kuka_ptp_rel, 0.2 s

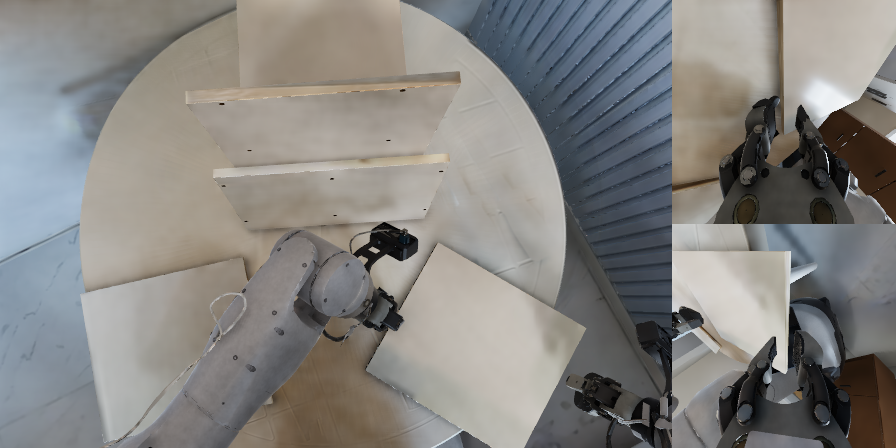R joints -135 -45 110 -104 -2 6 50, 169 -369 38, 25 43 -87, -44 -75 -49, 22. L joints 66 -96 -54 -70 54 0 -82, 269 -81 38, -26 -43 -86, -45 -74 51, 23. Camera 300 -7 896, 14 1 -99, 0 -100 -1

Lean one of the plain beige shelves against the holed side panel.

R: PTP_REL {A1 0.96, A2 -0.09, A3 -1.02, A4 0.61, A5 -0.26, A6 0.05, A7 -0.24}
R: GRIP(21.6)
L: PTP_REL {A1 0.20, A2 0.02, A3 0.25, A4 0.66, A5 0.08, A6 -0.19, A7 0.88}
L: GRIP(21.7)
